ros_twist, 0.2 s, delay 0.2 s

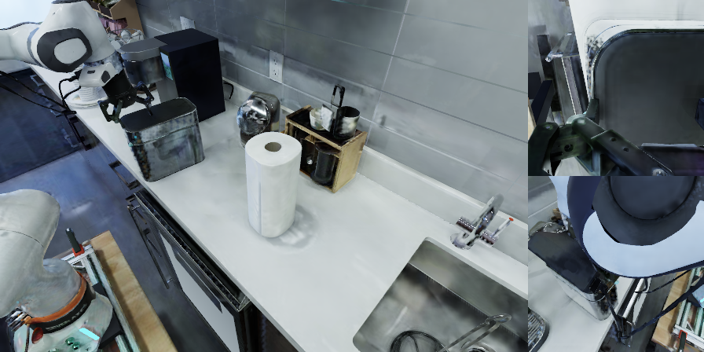R 369 331 212, 18 -2 -98, 98 -8 18, 88. Camera 163 -527 698, 48 56 -68, 76 -65 0

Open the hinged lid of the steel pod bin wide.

twist: {linear: {x: 0.000, y: 0.000, z: 0.000}, angular: {x: 0.00, y: 0.00, z: 0.00}}
gripper: {position: 0.087}
